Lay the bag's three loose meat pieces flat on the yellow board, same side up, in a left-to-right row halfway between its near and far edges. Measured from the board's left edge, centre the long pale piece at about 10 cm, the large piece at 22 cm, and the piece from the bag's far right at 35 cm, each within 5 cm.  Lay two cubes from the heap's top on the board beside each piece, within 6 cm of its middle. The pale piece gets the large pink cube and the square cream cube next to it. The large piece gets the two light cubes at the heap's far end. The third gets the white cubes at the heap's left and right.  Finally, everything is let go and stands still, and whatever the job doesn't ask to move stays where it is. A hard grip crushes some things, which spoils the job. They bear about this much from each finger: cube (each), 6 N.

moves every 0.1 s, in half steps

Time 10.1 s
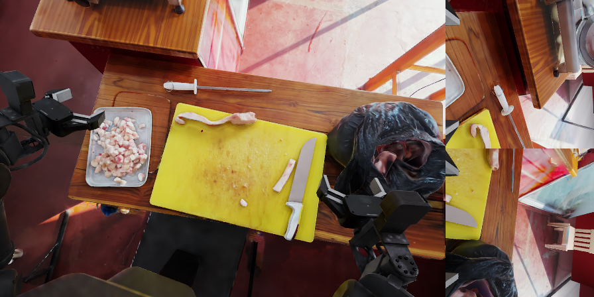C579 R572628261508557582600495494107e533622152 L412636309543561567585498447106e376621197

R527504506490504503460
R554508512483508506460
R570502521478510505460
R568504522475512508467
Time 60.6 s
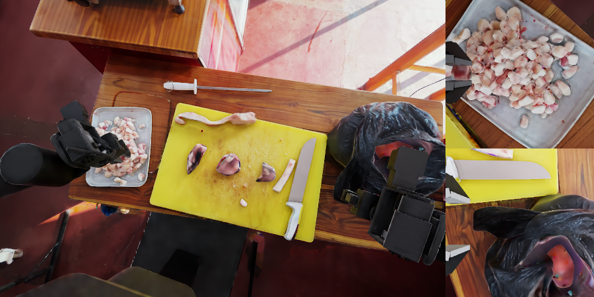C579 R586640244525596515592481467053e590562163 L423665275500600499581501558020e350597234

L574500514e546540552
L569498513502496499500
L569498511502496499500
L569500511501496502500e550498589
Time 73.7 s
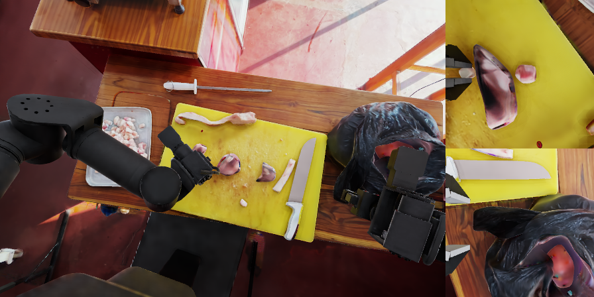C579 R586640244525596515592481467053e590562163 L480678264500600499575500567014e409601275

L502500506502498499508
L501500504502498499506
hold
hold
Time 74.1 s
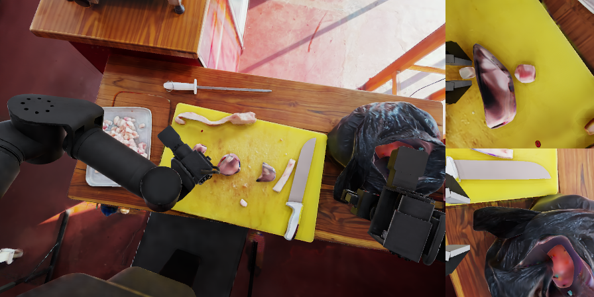C579 R586639244525596515592481467053e590562163 L480678264500600500574500567020e409601276

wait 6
L501472504
L502446508
L494434515500508500500
L482438516500512500500
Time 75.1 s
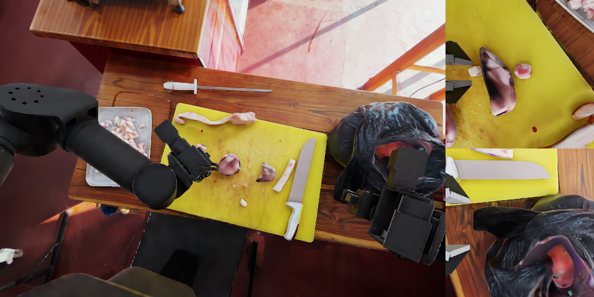C579 R586640244525596515592481467053e590562163 L479668266500600500576500565020e408596279

L460464519500520500511
L444488521500528500511
L433500528500530500508e418450512
L438500531500530500500e423448508
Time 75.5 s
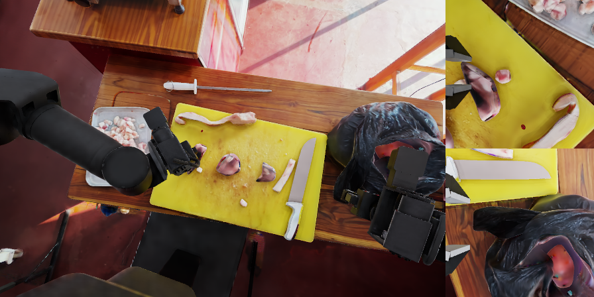C579 R586640244525596515592481467053e590562163 L469666271501600500587500549031e394587282

L438500535501530502500
L439502532501530502500
L438500535500528500500
L438500537500528500500
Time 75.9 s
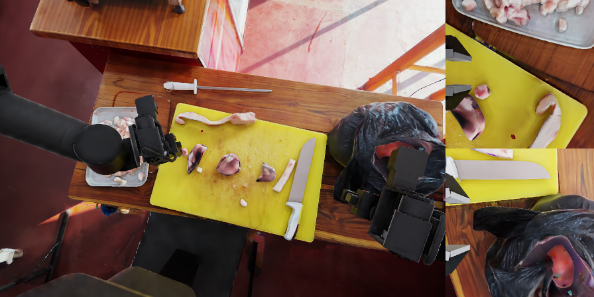C579 R586640244525596515592481467053e590562163 L457666277501600499596500528031e380578281

L437502539503528501500
L438502537503528501500
L438502535500528500500
L438502537500528500500
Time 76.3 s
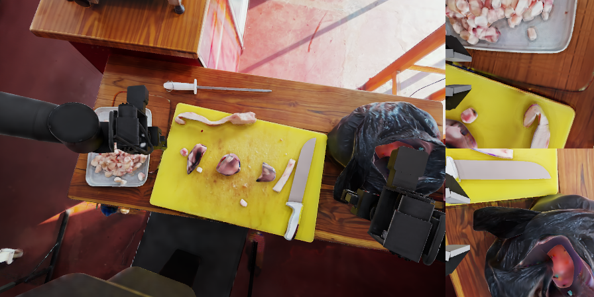C579 R586640244525596515592481467053e590562163 L445667283501600499600499506031e369572277

L437502539501528502500e458486474
L439502539501528502500e462490474
L439502539502526499500
L440502536502528499500
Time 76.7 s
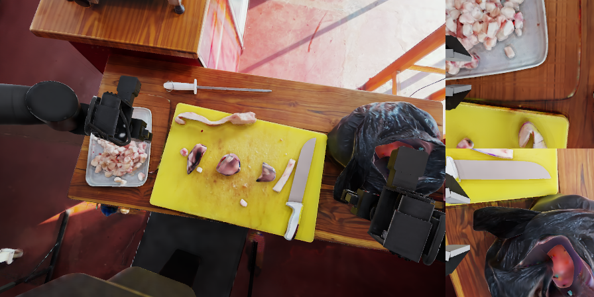C579 R586640244525596515592481467053e590562163 L433668290501600500599499485031e362569272

L443500533501526502500
L453500530501520502500
L462500525500516500500
L477500514500510500500
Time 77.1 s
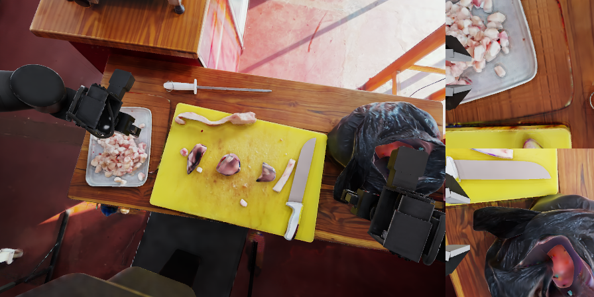C579 R586640244525596515592481467053e590562163 L425668295500600499596499471031e360566271

L481500513501508502500
L480500511500510500500
L480500511500508500500
L484498509500506500500
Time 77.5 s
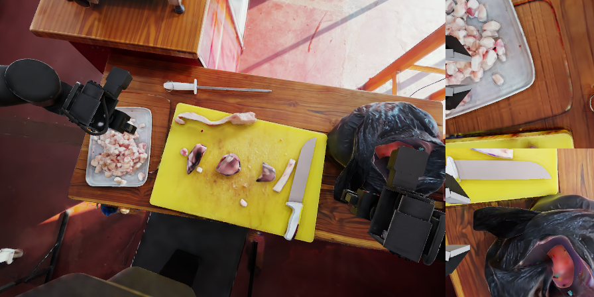C579 R586640244525596515592481467053e590562163 L421668297500600500594500465031e360566271

L487498506500506500500
L488498508500506500500
L487500506500506500500
L488500508
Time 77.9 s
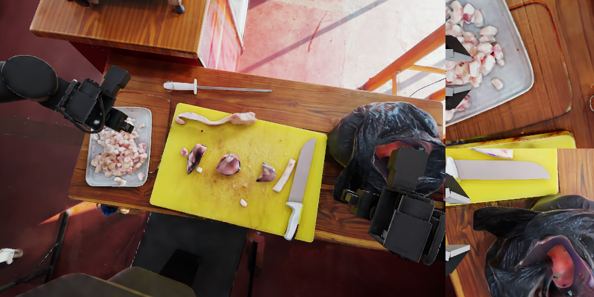C579 R586640244525596515592481467053e590562163 L419668298500600500592499461031e359565271

L490500503501504502500
L495498504
L496498501
Le496506495
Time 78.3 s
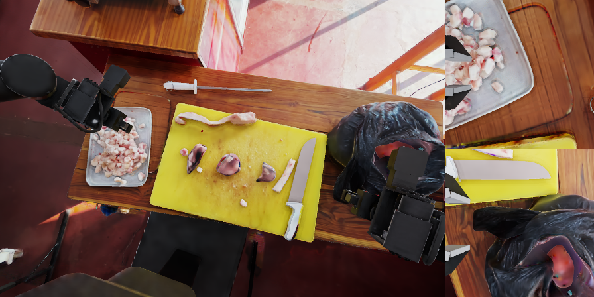C579 R586640244525596515592481467053e590562163 L418668299500600500591500459031e359565270

hold
hold
hold
hold
L497520499
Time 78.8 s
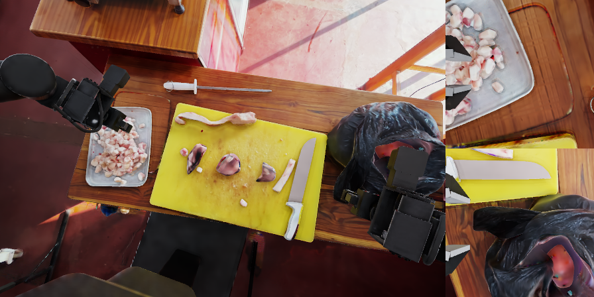C579 R586640244525596515592481467053e590562163 L418668299500600500591500459031e359566270

L497540497500498500500
L498540492
L498528494
L501520497
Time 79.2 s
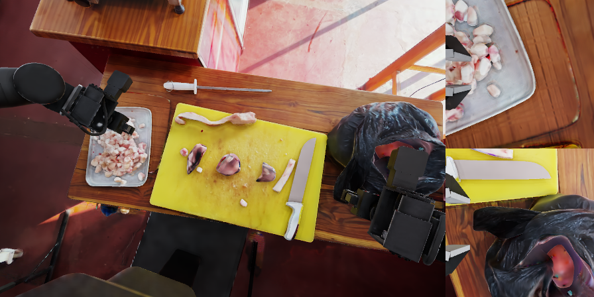C579 R586640244525596515592481467053e590562163 L417675298500600500592500460031e361568271

L501518497
L503512501
L504506507
L504504505499500498495
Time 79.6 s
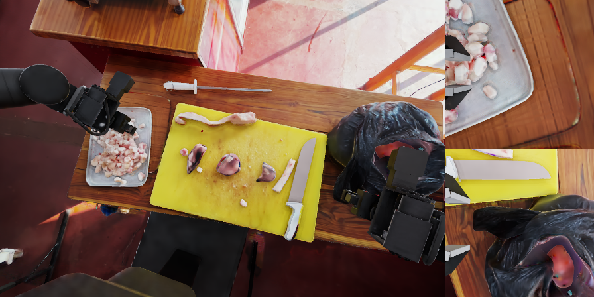C579 R586640244525596515592481467053e590562163 L418677299500600500592500460031e362569272

L502502499499500498495
L499500498500500500495
L499500498500500500495
L501500497500500500495
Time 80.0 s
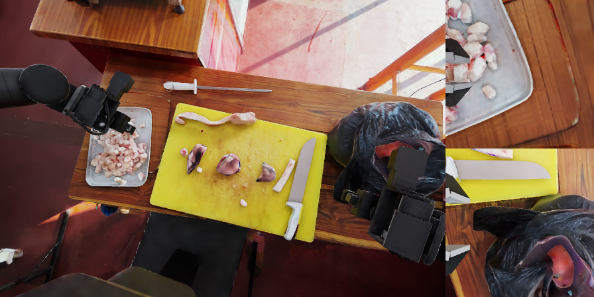C579 R586639244525596515592481467053e590562163 L418677299500600500592500460024e362569272

L502500499500500500495
hold
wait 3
L503498503
L504494507
